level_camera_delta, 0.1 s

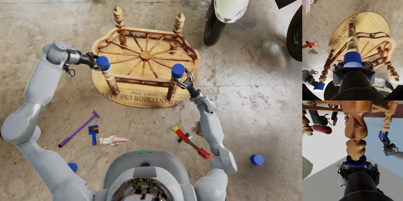R 175 929 491, -64 -45 61, -69 0 -72, 74. L -260 939 538, 53 79 29, -52 3 85, 75. Camera 1426, 2 95 31, 100 -2 0

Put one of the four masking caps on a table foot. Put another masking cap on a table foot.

R502503502500501501489 L502505501501500500488
